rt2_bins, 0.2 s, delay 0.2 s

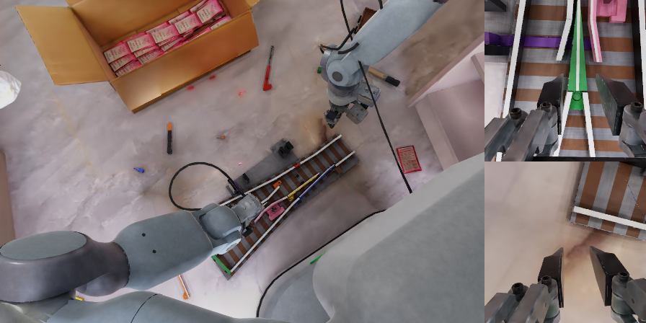R 317 -247 69, -17 -4 -98, -36 93 3, 25. L 223 139 70, 2 -26 -97, -99 -11 1, 29. Camera 151 199 1089, 21 -14 -97, -55 -84 0

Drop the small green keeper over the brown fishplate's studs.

0 149 117 128 130 123 140 191 128 128 128 128 128 128 183
